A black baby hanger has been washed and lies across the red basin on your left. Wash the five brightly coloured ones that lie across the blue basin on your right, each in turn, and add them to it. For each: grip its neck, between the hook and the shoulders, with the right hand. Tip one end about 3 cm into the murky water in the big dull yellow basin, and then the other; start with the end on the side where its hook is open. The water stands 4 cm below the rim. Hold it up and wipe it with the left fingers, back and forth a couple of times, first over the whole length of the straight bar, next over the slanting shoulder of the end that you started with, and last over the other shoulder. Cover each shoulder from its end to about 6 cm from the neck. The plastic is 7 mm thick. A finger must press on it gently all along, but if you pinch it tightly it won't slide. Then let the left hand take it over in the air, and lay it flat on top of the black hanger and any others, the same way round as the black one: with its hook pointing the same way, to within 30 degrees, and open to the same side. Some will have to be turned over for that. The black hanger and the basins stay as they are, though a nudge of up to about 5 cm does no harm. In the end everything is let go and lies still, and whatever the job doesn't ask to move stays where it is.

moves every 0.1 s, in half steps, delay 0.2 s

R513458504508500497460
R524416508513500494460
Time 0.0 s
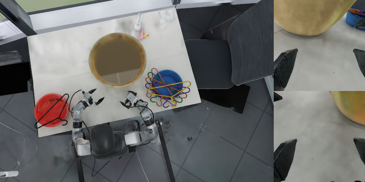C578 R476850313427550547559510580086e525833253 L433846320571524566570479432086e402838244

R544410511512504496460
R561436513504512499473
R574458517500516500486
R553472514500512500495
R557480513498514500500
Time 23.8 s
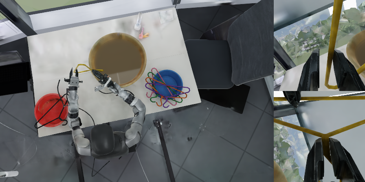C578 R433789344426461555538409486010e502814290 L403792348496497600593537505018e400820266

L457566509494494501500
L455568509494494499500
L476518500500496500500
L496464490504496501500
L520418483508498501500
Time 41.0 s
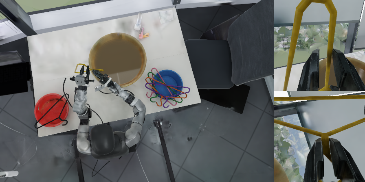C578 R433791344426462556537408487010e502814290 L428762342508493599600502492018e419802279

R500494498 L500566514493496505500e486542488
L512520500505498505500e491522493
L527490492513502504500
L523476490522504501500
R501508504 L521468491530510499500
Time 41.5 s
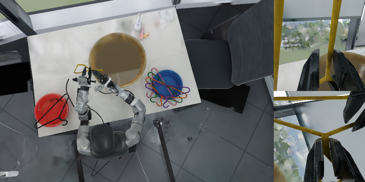C578 R433789343426460555539409486010e502814290 L428771343507494600600502493018e417810277

R498512502 L517460489538512500500
R496512503 L516452487543512501500
R496512501 L516448485543510501500
R496510501 L516450487540510500500
R498508500 L517456489538512500500
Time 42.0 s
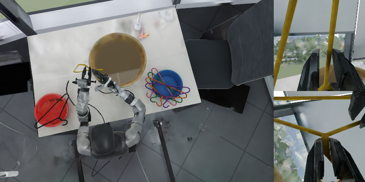C578 R433788343427459555540410485010e502814290 L429765341511471595599501489018e416816275

R498506500 L515458490540512500500
R498504500 L517458489541512502500
L517458489541512502500
L517474491527508502500
L517486495512506502500
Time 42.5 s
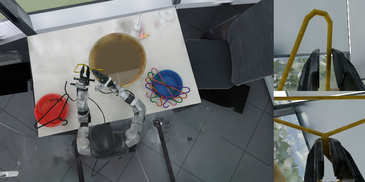C578 R433789344427460555538409486010e502814290 L429756339516445582599503483018e415818274

L517492495505504503500
L518498499
L518498499
L518496499
L516498499
L512498498
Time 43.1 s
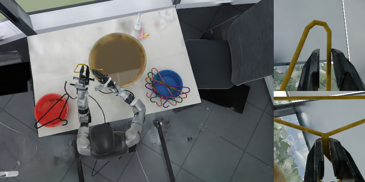C578 R433789344427460555539409486010e502814290 L429754338517438577598504482018e416818274

L508500499
L504498499
hold
hold
hold
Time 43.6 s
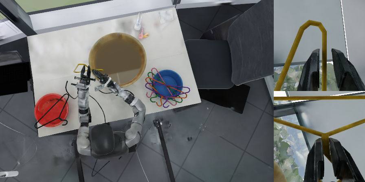C578 R433789344427460555539409486010e502814290 L431754338518438576598505481018e416818274

hold
L498502502498500498500
L497502505496502499500
L497502505496502499482
L496500503498502498482
L498500500498502498494
L498500500500502498494
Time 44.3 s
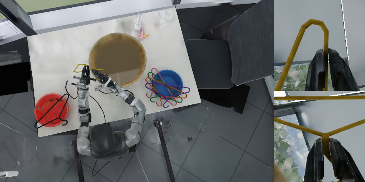C578 R433789344427460555539409486010e502814290 L431754339518439577598505481007e416818274

L498500500500500498494
R500500498500498500517
R500500498500498500517
R502500500500500500513
R505500503
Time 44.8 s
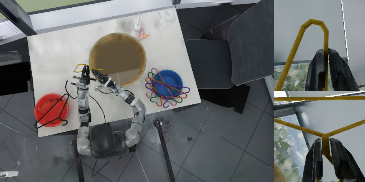C578 R433789343427460555539409486018e502814290 L431754339518440578598504480007e416817274

R503500504
hold
hold
R524510484
R548522470498500500500
R562528460498500502500
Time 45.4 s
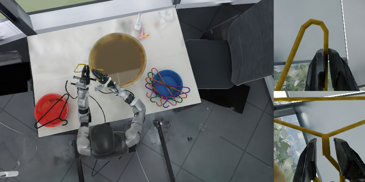C578 R434790344427460555539409486025e503814289 L431754339518440578598504480007e416817274

R539510465
R543496479492504513500 L485522510489504506494
R562496492481510519500 L473544519477506510494
R564496498481512519500 L471548521475506510494
R565496502477512520500 L471552519473508510494
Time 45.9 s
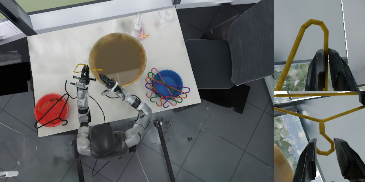C578 R445795338429461559541409488025e513818284 L429756340520442579598505479007e415817274

R572496509474514524500 L465560520470510513494
R556498507478512518500 L470548515475506510494
R556500507479512520500 L470552513473506508494
R566506510473516521500 L467560511467508511494
R554508510478512516500 L467548509475504508494
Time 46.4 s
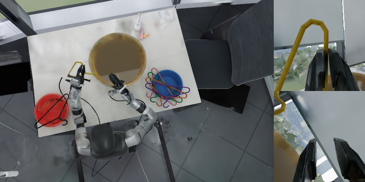C578 R459795339442463572553415498025e520821277 L423766344528460587596509473007e407817271

R556506507478512516500 L471552507473506506494
R564516510473514519500 L468558503469506509494
R554518508476512516500 L470548501473504508494
R556516505478512516500 L467550497473504506494
R565522504474514516500 L467558493469506507494
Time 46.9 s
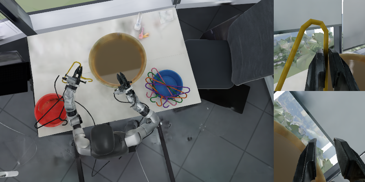C578 R472797340455470584564423507025e525822272 L416777345534481592594510467007e401816269

R555520503478512514500 L467548495475502506494
R557518503478514516500 L470550491472504504494
R565526502474516516500 L470556487469506507494
R557526501476514514500 L470550489473504506494
R559524499476512516500 L473552484470504505494
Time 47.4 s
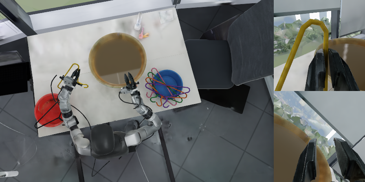C578 R485801341467480592573433512025e528823266 L410787344538501592592508462007e396814266

R566532498474514516500 L468554479468502505494
R558532497476512514500 L467546481472500504494
R558530493476512514500 L470548478472502504494
R565534490474514516500 L469552472468502505494
R559534491476514514500 L468546475472500504494
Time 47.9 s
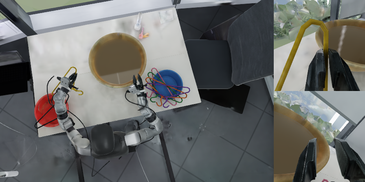C578 R498807340479494598582445515025e530824261 L404797341540522589591505458007e391810263

R559532489476514516500 L471548470470500503494
R565538486474514516500 L468550467468500503494
R558538485476512516500 L467544469472498502494
R562538482474514516500 L470548466470498501494
R568542479473516519500 L467548461470498503494
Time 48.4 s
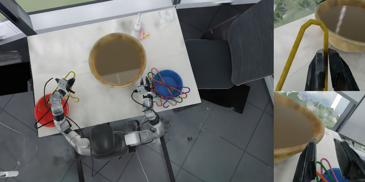C578 R511813338489509599589457514025e532824255 L399806335540542582590499457007e387807260

R562540480474514516500 L468544463472496502494
R561540476474514516500 L469546460472498502494
R566542471473516519500 L467548457468498501494
R560540472474514516500 L467542459472496502494
R559538466475514518500 L467542457470494503494
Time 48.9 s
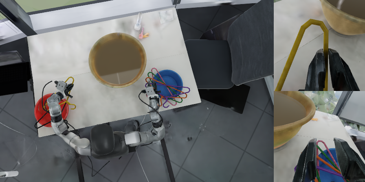C578 R523819333497525597595471510025e533823251 L394816328539559571590493457007e384805256

R563542462473516519500 L466544453470494505494
R555536465474514516500 L466540455472494504494
R555536461475514518500 L466542453472494502494
R554534459476514516500 L464540453472494502494
R554534457476516516500 L464540453472494502494
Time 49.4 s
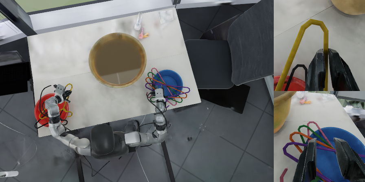C578 R535825326503541591599486503025e534822247 L389825319537573557590486459007e382803253

R534522472483510511500 L473526468482494503494
R526520476487508508500 L476520474486494502494
R525520476487506508500 L476518474488494502494
R526522474487508508500 L476518474486494502494
R523520478487506506500 L476514475488494504494
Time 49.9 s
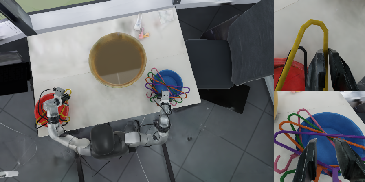C578 R543829320506551586600495496025e535821244 L386832312536582545591481462007e381801251

R517516481489506506500 L479512481490494504494
R515516481488504504500 L479506483494494503494
R514514484490504504500 L481508485492494501494
R516516483490504504500 L481508483492494501494
R516514483490504504500 L481508485492494503494
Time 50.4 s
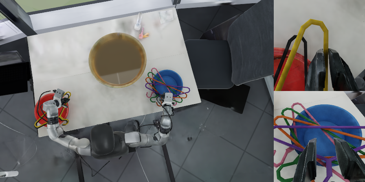C578 R547831317507556583600499491025e536820243 L384835308535585539591479464007e380801250

R512512486492502503500 L484502488496494503494
R507510491494502501500 L485500492498494502494
R503508493 L487498494
R501508494 L487498496
R501508494 L487498496
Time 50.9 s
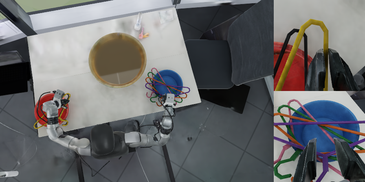C578 R549832315507558581599502490025e536819242 L383837306535587536591478466007e380801249

R501508494 L487496496
R501506496 L489496498
R500504498 L494498499
L496500499
hold
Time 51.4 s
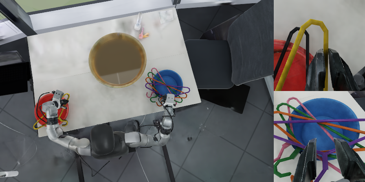C578 R549833314508559580599502489025e536819242 L382836306533587537592478467007e380801249

hold
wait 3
R500514488 L493514497
R502530473500500498500 L489530496
R502542475 L491540497
R505546481 L498542502
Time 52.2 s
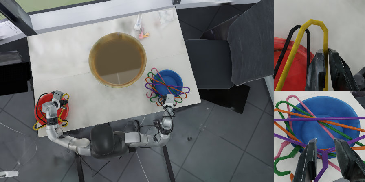C578 R549835313507560579599502489025e536819241 L380838305533587536592478468007e380801248

R503538493 L505534505
R504534497 L507526507
R504522501 L509516505
R506518497 L509512505
R506512497 L509506505
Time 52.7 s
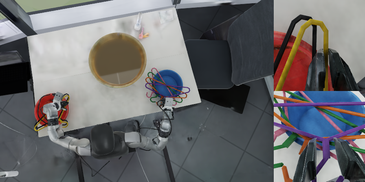C578 R548843310508559580599501490025e533823235 L379846304532587536593479469007e380805247

R505508495 L509502505
R505506495 L509502503
R505504495 L509502503
R506504497500502498474 L509500503502502498514
R506502497500502498474 L509500503502502498505
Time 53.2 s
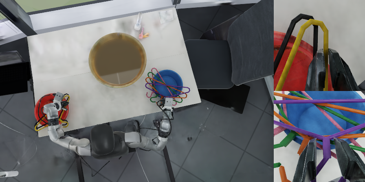C578 R548844310508559580599501490025e533824235 L379847304532587537593479469007e380806247

R504502499500500498487 L508500501
R502502500500500500490 L504500501
R502502500500500500490
R500500500500500500490
hold
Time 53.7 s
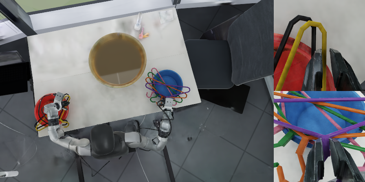C578 R549844310508559580599500489010e533824235 L379847305533587537592479468012e380806247

R500488500 L497490496
R500476500 L493482491
R499460504 L490464487500500498505
R496446515 L486450486500500500505
R496440525 L488442488
R498446529 L492446487
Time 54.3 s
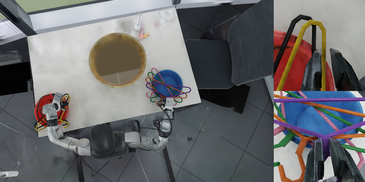C578 R550841310509560579599499489010e534822236 L378843303533587538592479468014e380804246

R501466520 L494464491
R499486508 L493488491
R498496502 L495500495
R497494505 L493500497
R497492505 L493500497
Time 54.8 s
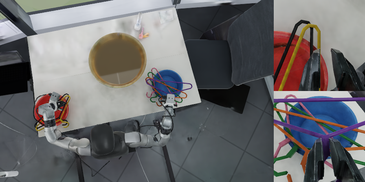C578 R550834314509560579599500489010e536819242 L378835302534586538592478467016e379799246

R497492505 L493500497
R496494503 L495500497
R498496502
hold
hold
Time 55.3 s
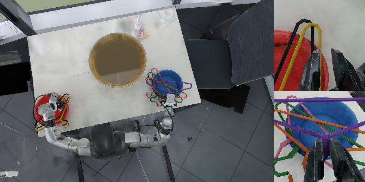C578 R549833314508560580599500490010e536819242 L377835302533587537592478468016e379799246

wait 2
R488476516511500508490 L508486515511504502500
R477452534523500517490 L515472528519508505500
R480458529521498515490 L517470528519508505500
R470472529514496514490 L521472527519508503500
R459476535514494514490 L523470529521510503500
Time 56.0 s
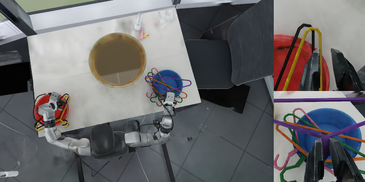C578 R547827318505552585599506491010e536820245 L378832304532586541592483465016e379799245

R446470545517490516490 L525466530523510502500
R440482542512490512490 L527466528523512502500
R434488543510488511490e489508532 L527466528523512502500
R428490544509488509490e489506530 L526466526521512503500
R422488545509486509490 L521476519514508502500
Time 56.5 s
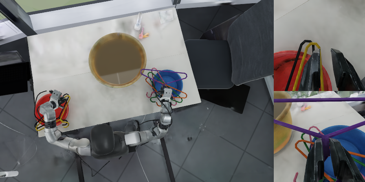C578 R538820327497540592599516496010e533822253 L381826309531580551590492458016e379799245

R422482545512486510490 L514486510508506499500
R421490541509486509490 L509492507506504497500
R421488539509488509490 L509496505
R417486539509490509490 L507496505
R417484538511490508490 L507498503
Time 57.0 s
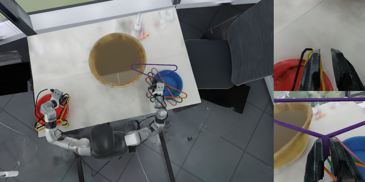C578 R524816337487531594597523505010e529824261 L383823311531577555589497454016e379799245

R414486534509488509490 L505498503
R412486532509488509490 L504498501
R414484532509490507490
R415486528507492507490
R413486526507492507490
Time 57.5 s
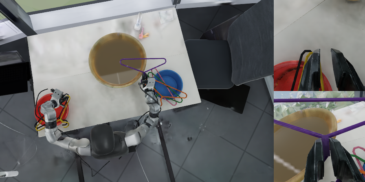C578 R507812345479523595594531514010e522827270 L384822311533576556588496453016e379800246

R411488524507492507490
R408488523507494505490
R408490519505494505490
R407490517505494505490
R407490515505494507490
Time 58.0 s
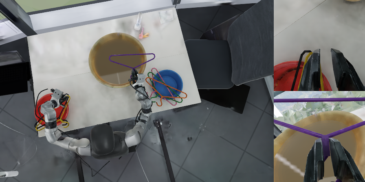C578 R490809350474516595591536519010e512828277 L384822311533576556588496453016e379800245

R405490513505494507490
R402490509503494506490
R434488504491500546490
R462490500478506589490
R484488499467510621490
